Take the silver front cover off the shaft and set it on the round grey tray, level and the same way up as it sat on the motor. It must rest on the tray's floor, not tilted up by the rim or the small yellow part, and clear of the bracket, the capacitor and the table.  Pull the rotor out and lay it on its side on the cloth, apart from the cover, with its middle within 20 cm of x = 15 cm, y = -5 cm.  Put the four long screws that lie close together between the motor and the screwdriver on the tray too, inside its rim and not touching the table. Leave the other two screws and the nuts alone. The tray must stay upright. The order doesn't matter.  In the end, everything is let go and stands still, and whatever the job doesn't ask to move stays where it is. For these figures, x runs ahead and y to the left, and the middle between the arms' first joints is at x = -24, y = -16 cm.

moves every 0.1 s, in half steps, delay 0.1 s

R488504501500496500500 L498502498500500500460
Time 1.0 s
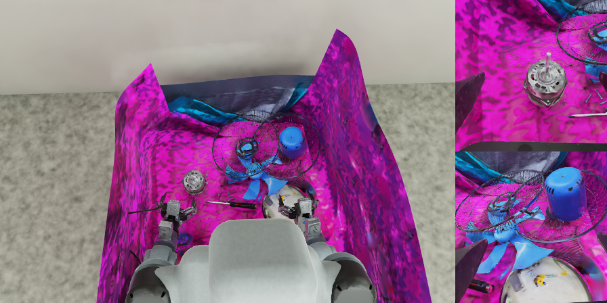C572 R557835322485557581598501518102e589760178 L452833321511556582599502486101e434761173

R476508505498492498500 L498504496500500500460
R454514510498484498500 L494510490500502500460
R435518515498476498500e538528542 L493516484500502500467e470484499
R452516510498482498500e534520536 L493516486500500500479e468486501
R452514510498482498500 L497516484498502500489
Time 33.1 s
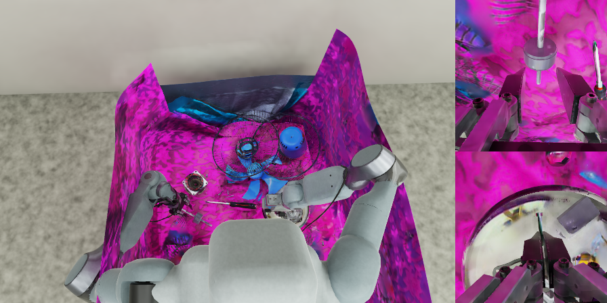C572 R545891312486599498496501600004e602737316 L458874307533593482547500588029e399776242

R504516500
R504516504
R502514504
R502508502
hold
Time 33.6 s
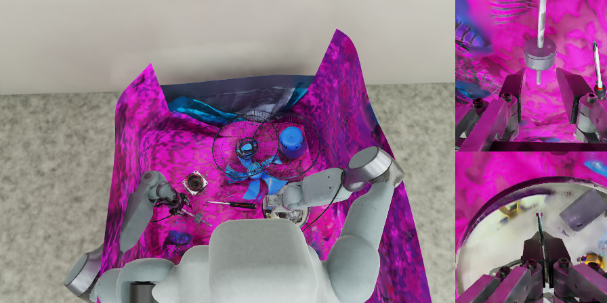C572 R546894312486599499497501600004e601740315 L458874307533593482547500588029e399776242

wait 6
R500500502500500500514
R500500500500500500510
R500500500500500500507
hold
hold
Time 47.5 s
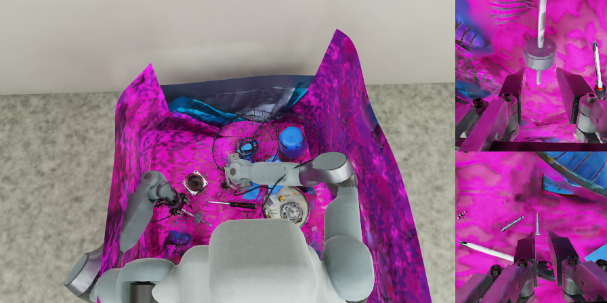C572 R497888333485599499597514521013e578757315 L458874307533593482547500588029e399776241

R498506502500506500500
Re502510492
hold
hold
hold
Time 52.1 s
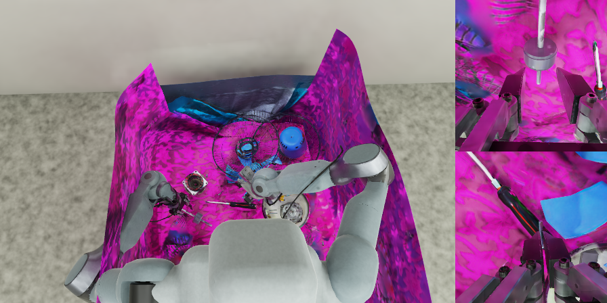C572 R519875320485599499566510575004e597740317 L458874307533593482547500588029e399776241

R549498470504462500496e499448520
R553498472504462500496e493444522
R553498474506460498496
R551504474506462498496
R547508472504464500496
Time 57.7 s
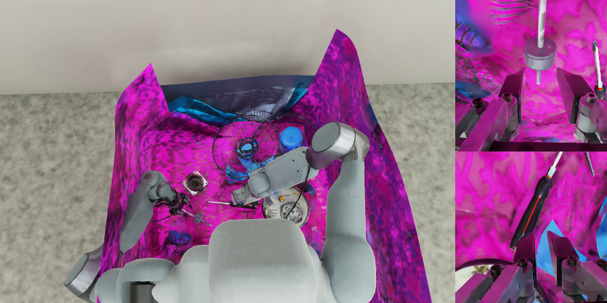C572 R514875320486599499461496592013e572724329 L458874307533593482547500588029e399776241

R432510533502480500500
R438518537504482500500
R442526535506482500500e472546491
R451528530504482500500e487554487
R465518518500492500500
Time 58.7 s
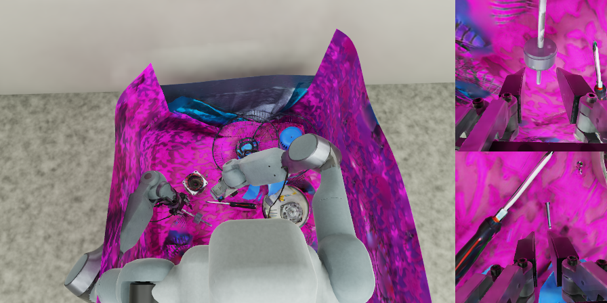C572 R493885330487599499438493578013e560739326 L458874307533593482547500588029e399776241

R492512510502496500500
R494512506502496500500e515532487
R496514504500494500500e521538485
R492512502
R492508506500498500500
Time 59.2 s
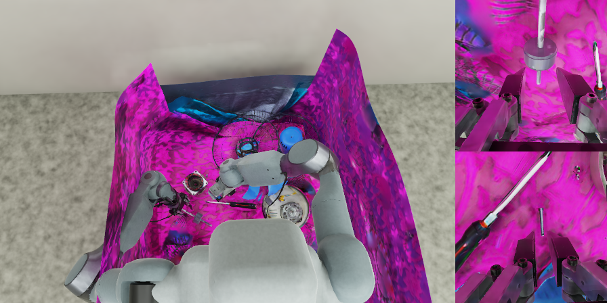C572 R490888331487599499434492575013e561745324 L458874307533593482547500588029e399776241

R498504504
Re510510494
R504502500e512510495
hold
hold
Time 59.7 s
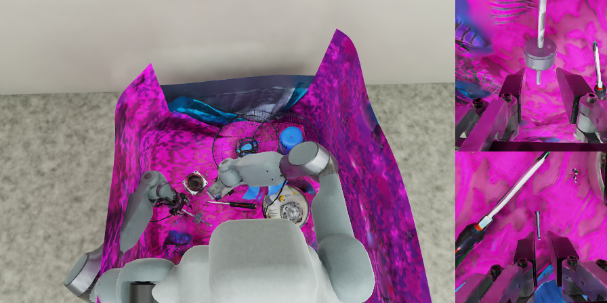C572 R489889332486599498433492574013e561748322 L458874307533593482547500588029e399776241

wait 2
R500510500
R500520500
R496522498
R498520498e511534482
R498516500e517536481
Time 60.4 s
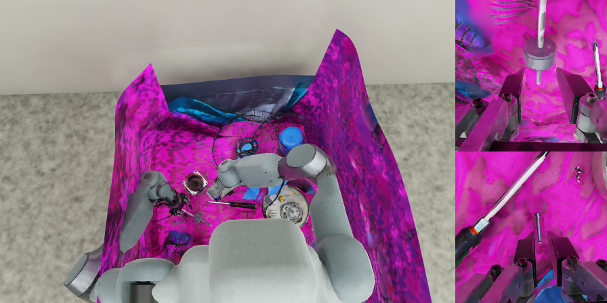C572 R489892332487599499433492574013e560750321 L458874307533593482547500588029e399776241

R498516496
R496514500
R496514500
R496508498e506516490
Re510512492
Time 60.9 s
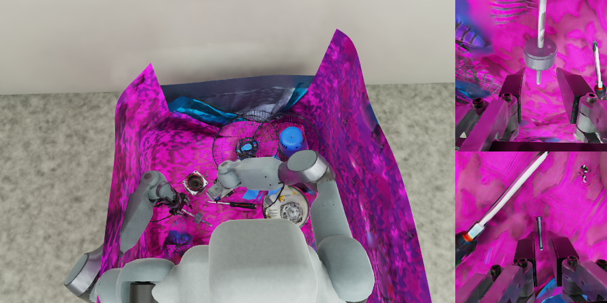C572 R488896332487599499433492574013e561756318 L458874307533593482547500588029e399776241

hold
hold
hold
hold
R502500500500500500486
R500500500500500500486
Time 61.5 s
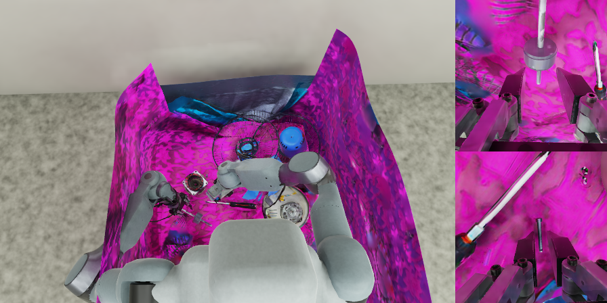C572 R488896332487599499434492574007e562757317 L458874307533593482547500588029e399776241

R500498500500500500494
hold
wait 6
R502488502
R504476500
R510456496500504500497
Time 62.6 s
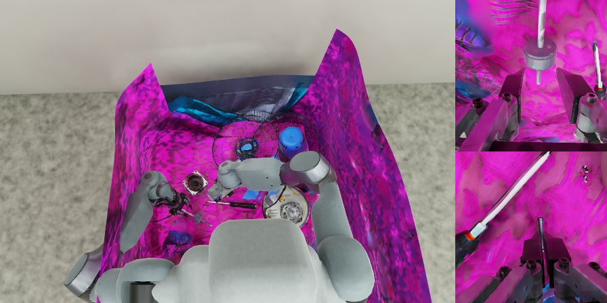C572 R489894332487599499434492574004e564756317 L458874307533593482547500588029e399776241

R514442491498510502496e558484505
R525438481496520502496e576490497
R529442471496528502497
R534452461494530502497
R538458464494534504497
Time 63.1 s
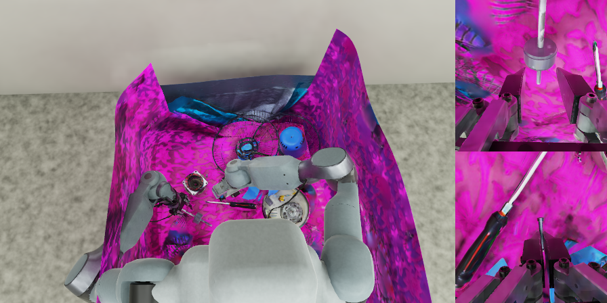C572 R497881329488599499448494585004e578752318 L458874307533593482547500588029e399776241

R546470464494536502496
R548480456494534502497
R550490456494534502496
R567496471496532498497
R572502467496534498497
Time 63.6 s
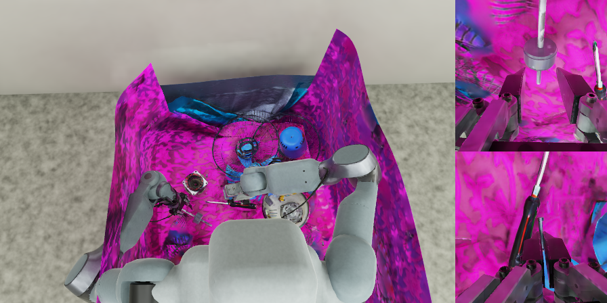C572 R509875321485599499480498598004e592745318 L458874307533593482547500588029e399776241

R564500463496534498497e545478488
R562500461494534500497e549486480
R562500463494534500497
R562500461494536500497
R558500457494536502497
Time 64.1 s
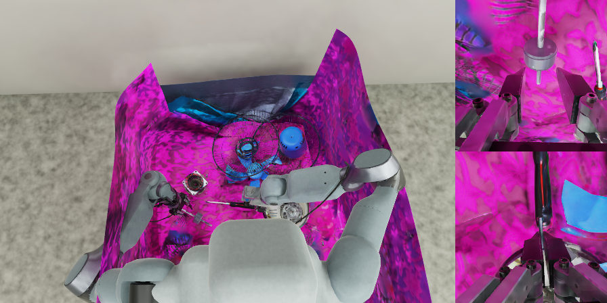C572 R526875313486599500513502599004e605740312 L458874307533593482547500588029e399776241

R556504458494536502497e547490468
R556506460494536502497e537484478
R558514467494534500497
R560522467494536498497
R545538468494532500497
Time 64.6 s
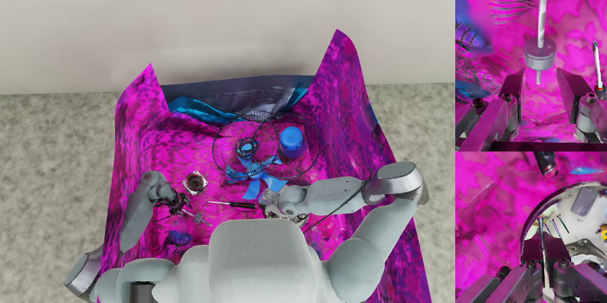C572 R543878304486599499548507587004e618740303 L458874307533593482547500588029e399776241

R533546475496526500497e500510494
R527538487498516500497e490504510
R518534495500506498497
R510534498
R506532494498504500497
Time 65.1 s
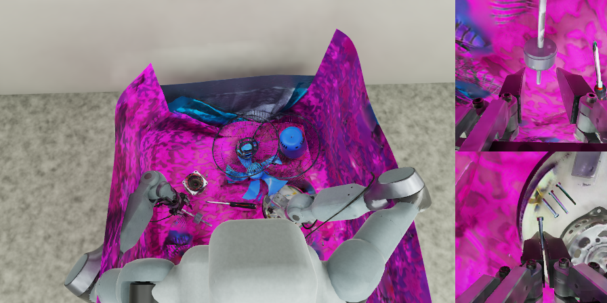C572 R548886300486599499559509580004e619742300 L458874307533593482547500588029e399776241

R506526496
R506522498e483506513
R502520498e483504515
R506518498
R506516500500502498497
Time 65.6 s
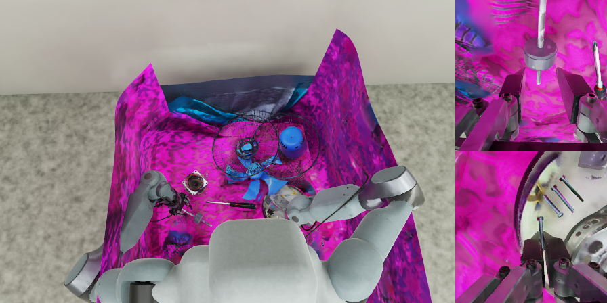C572 R549891300485599499560510579004e616745302 L458874307533593482547500588029e399776241

R504518496
R502514496
R500506498
hold
hold
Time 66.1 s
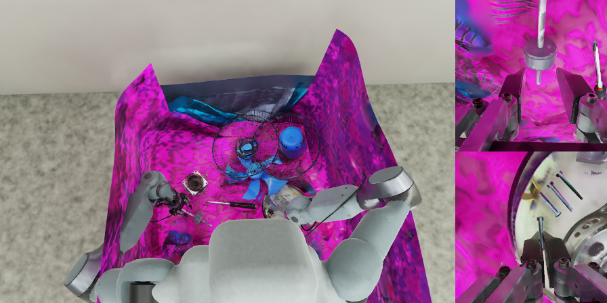C572 R549894300486599499561510579004e615746302 L458874307533593482547500588029e399776241

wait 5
R502502500500502500514
R502502500500502500511
R500500500500500500508
hold
hold
hold
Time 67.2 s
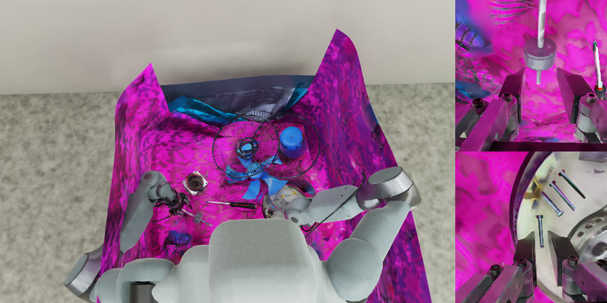C572 R549894299486599498561510579014e615746302 L458874307533593482547500588029e399776241

hold
R500492502
R500484502
R500464502
R500448502
R498428500
R496416500
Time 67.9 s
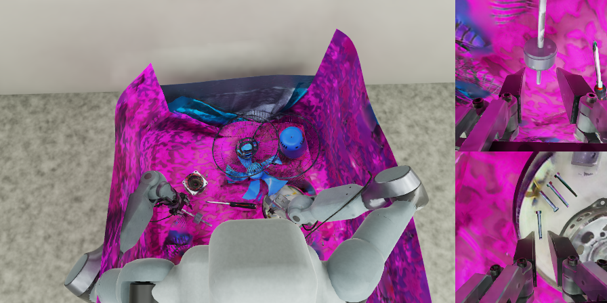C572 R550884300487599499561509579014e619740301 L458874307533593482547500588029e399776241

R494410500
R492408500
R492442498e512458503
R492480498e498480510
hold
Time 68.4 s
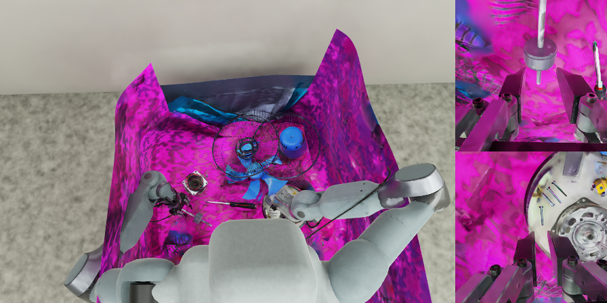C572 R549868300486599499561510578014e625730300 L458874307533593482547500588029e399776241

hold
hold
hold
hold
hold
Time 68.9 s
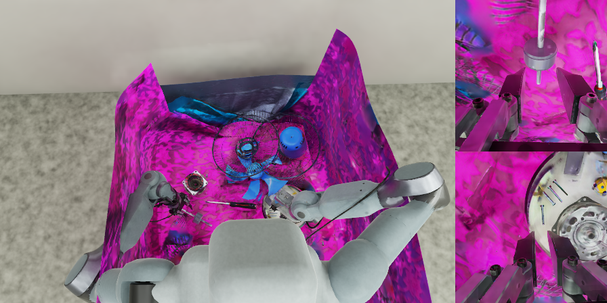C572 R549868299486599499561510579014e625730300 L458874307533593482547500588029e399776241

hold
hold
hold
hold
hold
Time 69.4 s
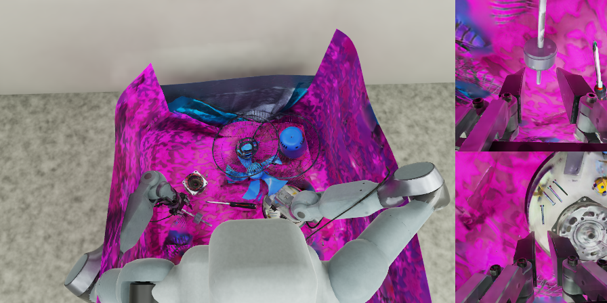C572 R549868299486599499561510579014e625730300 L458874307533593482547500588029e399776241

hold
hold
hold
hold
hold
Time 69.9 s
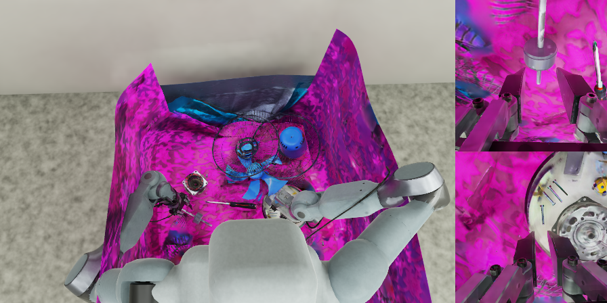C572 R549868299486599499561510579014e625730300 L458874307533593482547500588029e399776241

done
